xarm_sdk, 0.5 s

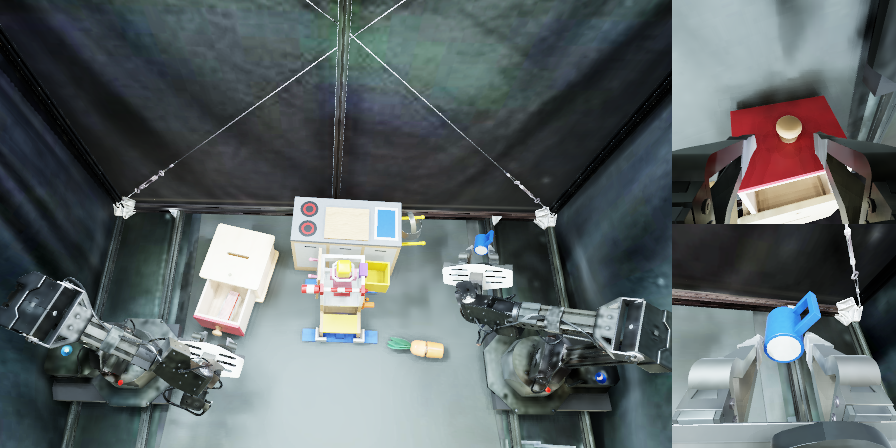R 256 -350 167, 79 -33 -51, -17 -93 34, 33. L 47 274 83, 52 10 -85, 20 95 23, 45. Camera -214 14 1245, 44 -1 -90, 2 -100 2
right.set_servo_cartesian([256.0, -350.1, 167.2, 146.5, -52.2, 17.5])
right.set_gripper_position(438)
left.set_servo_cartesian([47.1, 274.3, 82.5, 164.5, 28.5, 160.6])
left.set_gripper_position(589)

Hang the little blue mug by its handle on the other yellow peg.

right.set_servo_cartesian([256.1, -307.4, 180.5, 119.0, -52.0, 57.1])
right.set_gripper_position(0)
left.set_servo_cartesian([49.4, 277.6, 79.4, 163.2, 28.7, 159.2])
left.set_gripper_position(579)
